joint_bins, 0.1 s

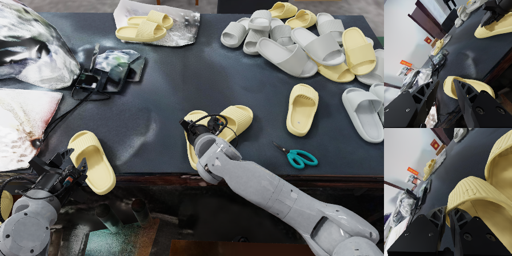R joints -58 -59 45 -94 101 -13 -48, 610 -130 76, 88 4 -48, -36 -59 -72, 6. L joints 86 -55 -89 -122 23 31 -45, 513 199 191, 86 -31 -41, -52 -50 -69, 30. Camera 107 11 771, 57 -17 -81, -29 -96 0

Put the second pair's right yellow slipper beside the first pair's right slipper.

129 128 128 128 128 129 128 0 128 128 128 128 128 128 128 97
